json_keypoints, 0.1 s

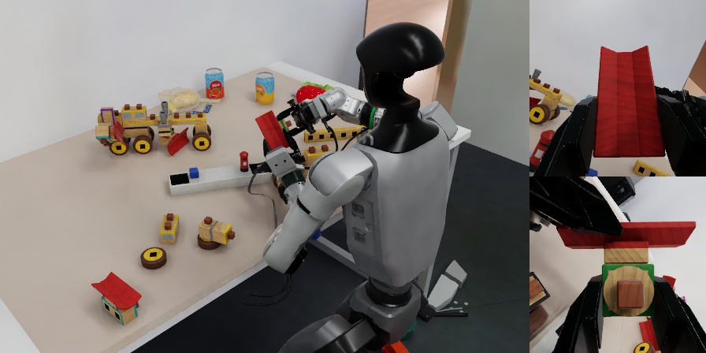R 330 -5 160, 11 98 -19, 59 9 80, 31. L 300 27 161, 83 -25 50, -50 -73 46, 44. Camera -525 738 754, 65 -54 -54, -64 -77 -1
{"right": {"points": [316.4, -122.0, 182.2, 314.5, -7.1, 139.2, 344.9, -2.7, 180.0]}, "left": {"points": [200.5, 57.4, 101.6, 284.5, 3.8, 175.7, 316.1, 50.6, 146.3]}}

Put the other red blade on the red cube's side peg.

{"right": {"points": [316.8, -125.9, 179.6, 320.9, -10.7, 141.2, 343.2, -7.7, 170.7]}, "left": {"points": [199.7, 56.5, 102.7, 287.1, 7.6, 173.5, 312.2, 44.7, 150.2]}}
